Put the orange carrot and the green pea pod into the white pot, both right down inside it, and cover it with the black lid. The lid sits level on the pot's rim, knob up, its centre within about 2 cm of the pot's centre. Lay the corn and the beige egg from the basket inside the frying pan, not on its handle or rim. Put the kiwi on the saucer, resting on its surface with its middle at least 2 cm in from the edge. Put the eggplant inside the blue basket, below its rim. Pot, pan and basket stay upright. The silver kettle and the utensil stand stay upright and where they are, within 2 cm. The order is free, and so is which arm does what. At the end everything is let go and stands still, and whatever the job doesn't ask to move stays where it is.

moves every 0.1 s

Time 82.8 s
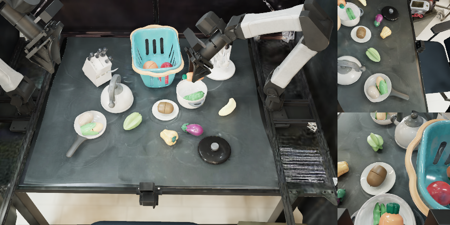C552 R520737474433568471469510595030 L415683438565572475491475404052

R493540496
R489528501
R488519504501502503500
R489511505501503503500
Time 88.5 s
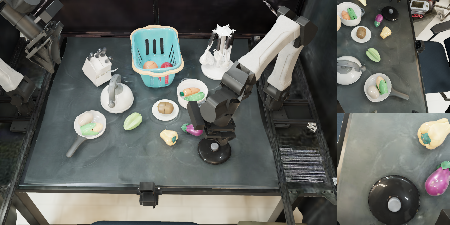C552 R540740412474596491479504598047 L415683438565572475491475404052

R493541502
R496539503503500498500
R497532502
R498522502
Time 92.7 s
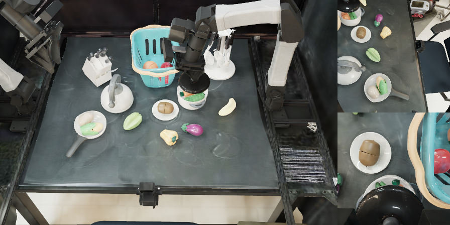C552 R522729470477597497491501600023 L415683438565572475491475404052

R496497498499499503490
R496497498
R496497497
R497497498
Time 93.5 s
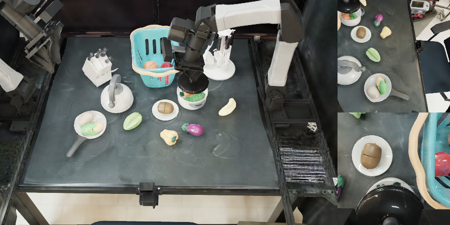C552 R521729470475597496490502600023 L415683438565572475491475404052

R500498499
R501498500
R501498500
R501498499
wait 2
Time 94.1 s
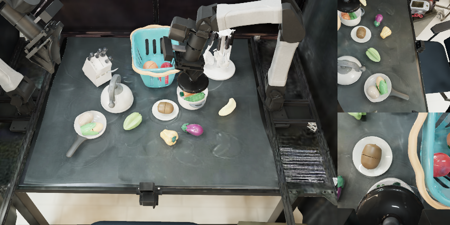C552 R521728470474597496490501600023 L415683438565572475491475404052

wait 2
R500514500
R501528500499500499490
R500531500
R497526499
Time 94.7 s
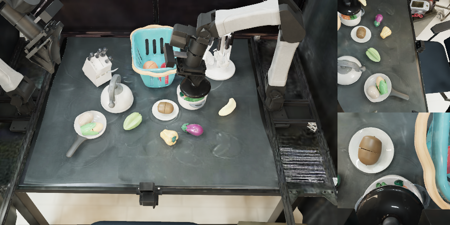C552 R523735469477597495490502599023 L415683438565572475491475404052

R492515500
R491512501
R493509500
R495507500
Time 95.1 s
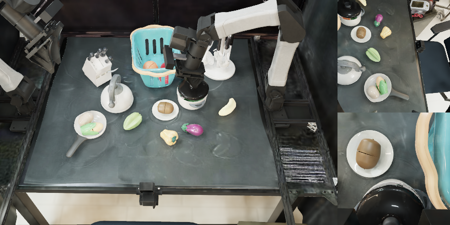C552 R522737469474597496490502599023 L415683438565572475491475404052

R497506500
R499506500
R499506500
R500507500
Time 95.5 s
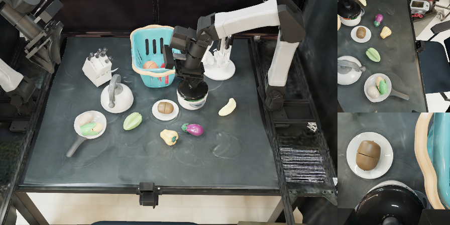C552 R521737469474596496490502599023 L415683438565572475491475404052

R500506500
R500505500
R500503500
hold
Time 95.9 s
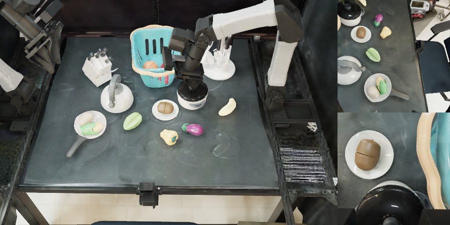C552 R521738469475597495490502599023 L415683438565572475491475404052

hold
R500500500500500500518
R500500500500500499518
R501500500500500499515
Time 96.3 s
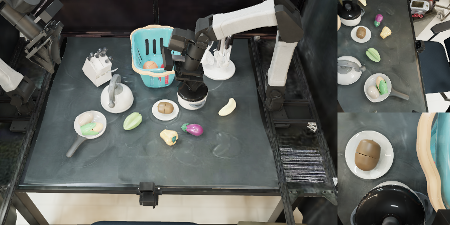C552 R521739469475597495490502599042 L415683438565572475491475404052

hold
hold
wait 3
R500490500
R500481500
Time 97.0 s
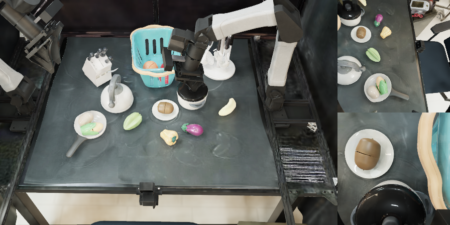C552 R521738469476597495490503599041 L415683438565572475491475404052

R500466497501501501500
R501456494
R507465478501508501500
R513477462501514501500
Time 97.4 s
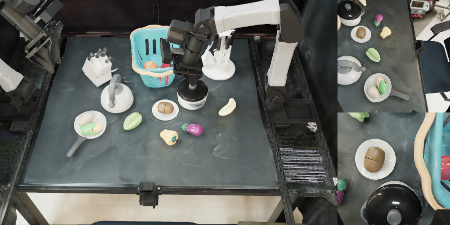C552 R520729466474597496491502600041 L415683438565572475491475404052

R519493442501522501521
R521504433500529502521
R521515430500535502512
R517520432500539505500
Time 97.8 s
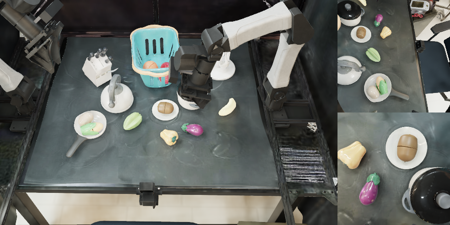C552 R528730442476597501507501600063 L415683438565572475491475404052

R506521447500536508500
R498523461500532509500
R491521481500525507500
R488518494501518506500
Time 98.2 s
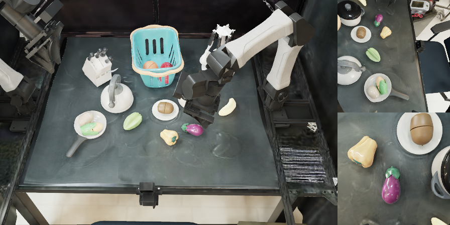C552 R530737429474596508530500595063 L415683438565572475491475404052

R489510499500512505500
R491505500500507504500
R494503500500505503500
R495503500500504503500
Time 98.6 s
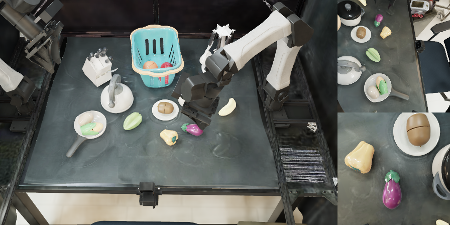C552 R529738429472596509535501594063 L415683438565572475491475404052

R496502501501503503500
R496502501501503502500
R498502501
R499502501
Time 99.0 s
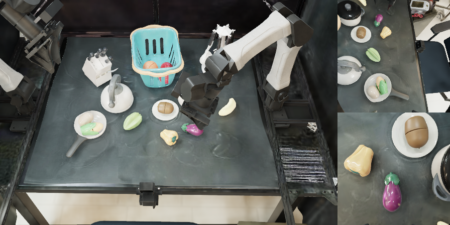C552 R528738429471595511538501593063 L415683438565572475491475404052

hold
hold
hold
hold
R495516502
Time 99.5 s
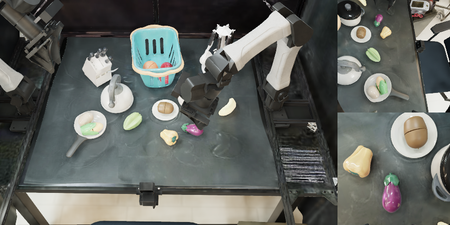C552 R528739429470595511538501592063 L415683438565572475491475404052

R490533504
R488540505
R485537505
R483524501498499503500
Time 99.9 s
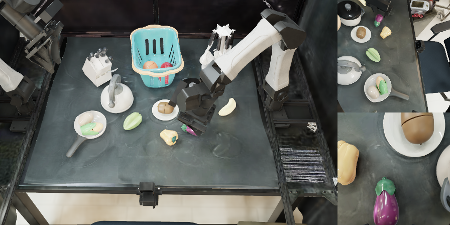C552 R527752431475596514540497592063 L415683438565572475491475404052

R482515498497499505500
R486509498497499504500
R490506500498498503500
R493503500
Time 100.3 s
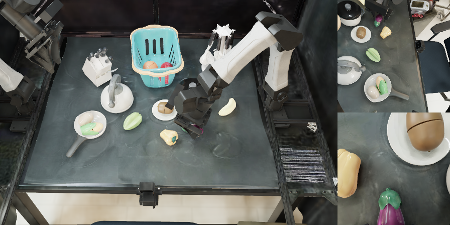C552 R524755431471595512540500591063 L415683438565572475491475404052

R496501500
R497500500
hold
hold
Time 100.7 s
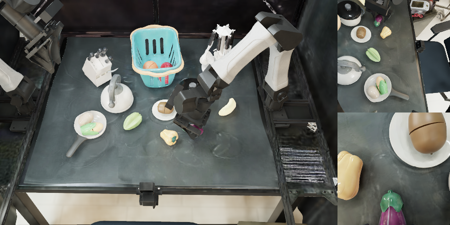C552 R523756431470595512540501592063 L415683438565572475491475404052

hold
R500500501499499499464
R500500500499499499464
R500500499499500499478
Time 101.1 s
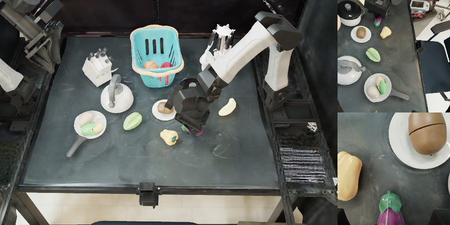C552 R523756431471595511539501592034 L415683438565572475491475404052

R500500499500500500493
R500499499500500500494
R500499499500500500494
R500491499500500500504
R500482499
R499466502
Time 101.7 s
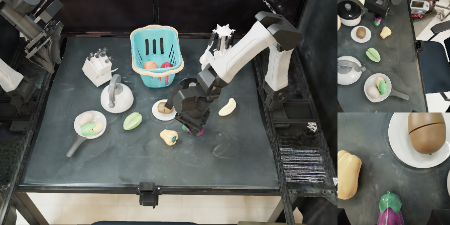C552 R523755431472595512539500592034 L415683438565572475491475404052

R497451504
R489438522501496502500
R484430540503493502500
R480432561506489502500
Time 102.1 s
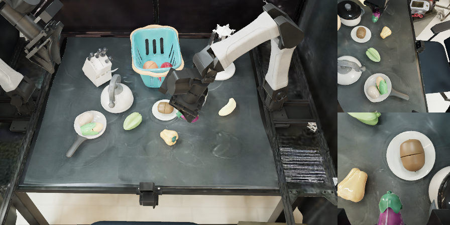C552 R517739438469595511538501593034 L415683438565572475491475404052

R480438571508486501500
R482444574509483500500
R482447574509481500500
R478455574509479499500
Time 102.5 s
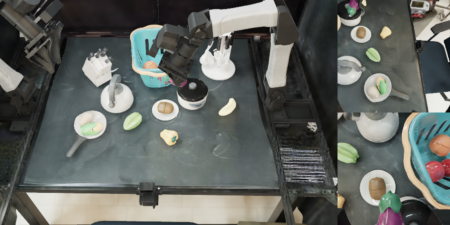C552 R507720463463592515529496596034 L415683438565572475491475404052

R475466575509477498500
R472487575509476495500
R470502575509476493500
R473519572508475491500
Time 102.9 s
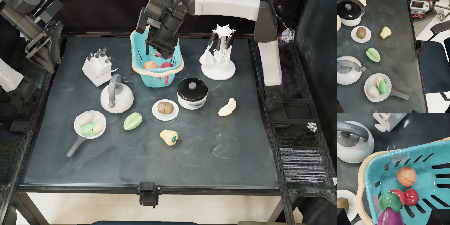C552 R495717490463591516513488598034 L415683438565572475491475404052

R477531571507475490500
R489537566506476489500
R496538562505478490500
R501535551504481492500
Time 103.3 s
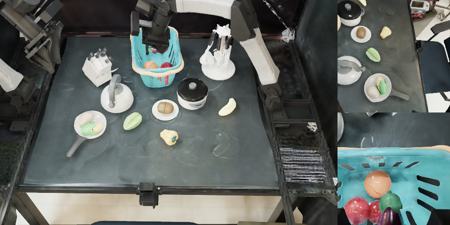C552 R493732512473595513492485599034 L415683438565572475491475404052

R500533542503484495500
R496531527503488499500
R491531517503492502500
R491531509502495503500
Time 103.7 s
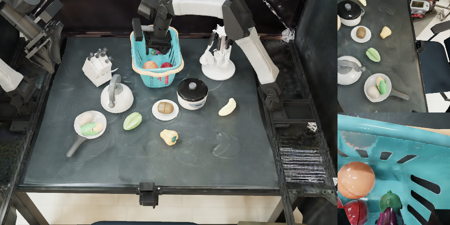C552 R494743521476596511482484597034 L415683438565572475491475404052

R490532507501497502500
R491527508501498502500
R493522508502499502500
R496514507
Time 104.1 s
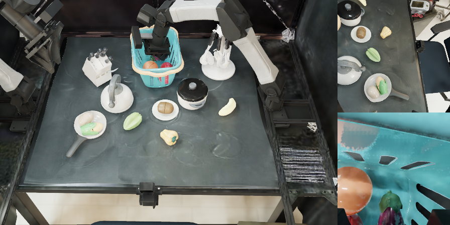C552 R492751522475596510480485597034 L415683438565572475491475404052

R497509506
R497505505
R498504504
R500504502
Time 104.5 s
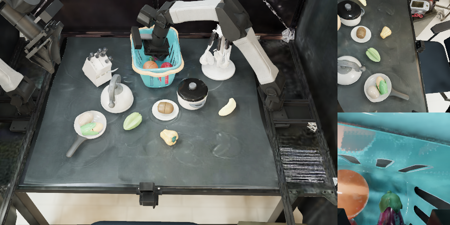C552 R491752523474596511480483596034 L415683438565572475491475404052

R501504502
R502504501
R502504501
R502504501
R501502502
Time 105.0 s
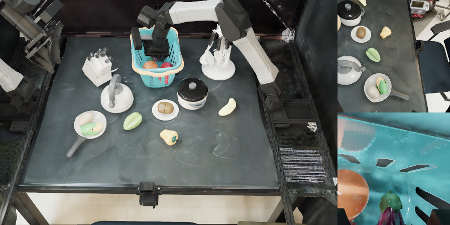C552 R491753523474596511480483596034 L415683438565572475491475404052

hold
hold
hold
R499499500500500501518
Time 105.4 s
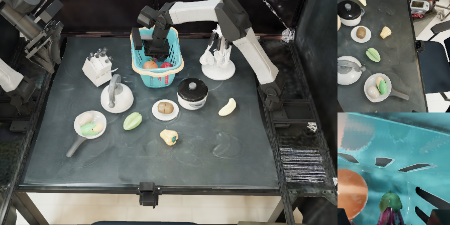C552 R491753523474596511480483597036 L415683438565572475491475404052

R499499500500500501518
R500499500500500500513
hold
hold
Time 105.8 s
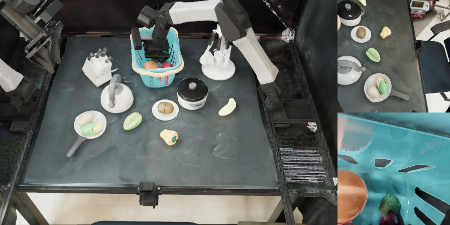C552 R491753523474596511480483596053 L415683438565572475491475404052

hold
hold
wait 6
R500491498
R500482497
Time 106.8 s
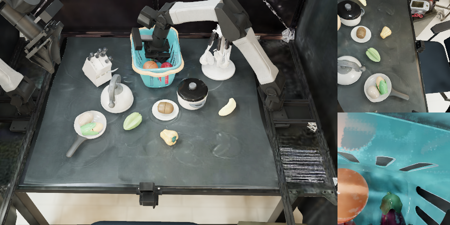C552 R492753523475596511480484597052 L415683438565572475491475404052

R499470496
R497459495
R496447492501501503500
R497438488501502503500
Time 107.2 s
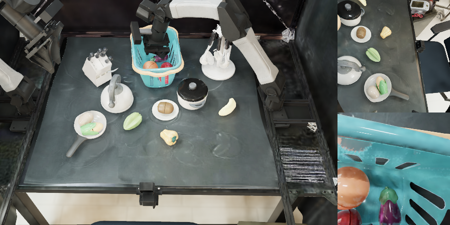C552 R491744523475596510480484597052 L415683438565572475491475404052

R500428486502509509500
R502421484502517514500
R514418487502522518500
R521415494501525520500
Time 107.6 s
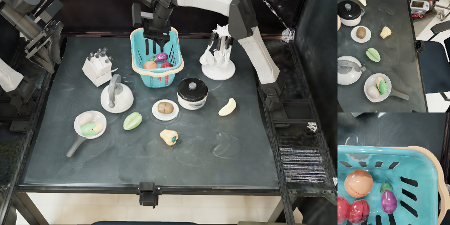C552 R492724520466593516494481598052 L415683438565572475491475404052

R520429497501522518500
R519448499500519514500
R513474500499513507500
R508492498498508502500
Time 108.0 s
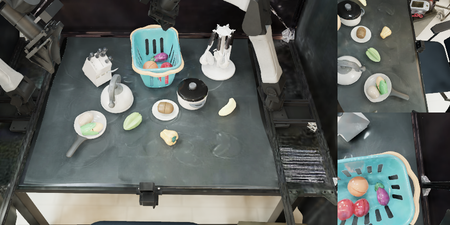C552 R497708520456586524512480597052 L415683438565572475491475404052

R505499497499505500500
R504498497499503500500
R503498498
R503498498
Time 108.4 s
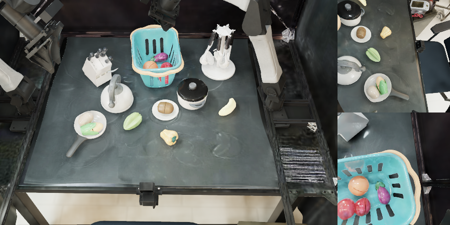C552 R497708520456587523514481597052 L416683438565572475491475404052

R503498498
R502498498
R502497498
R500495499
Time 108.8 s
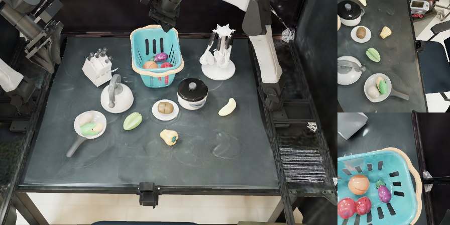C552 R498709520458588523515481597052 L416683438565572475491475404052

R500494499
R500494499
R499495499
R499497499
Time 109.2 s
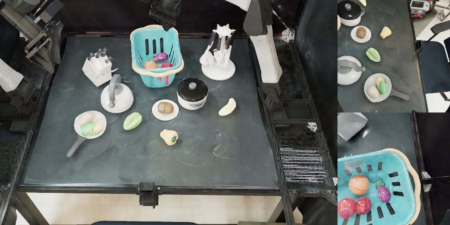C552 R498708520457587524516481597052 L416683438565572475491475404052

hold
hold
hold
hold
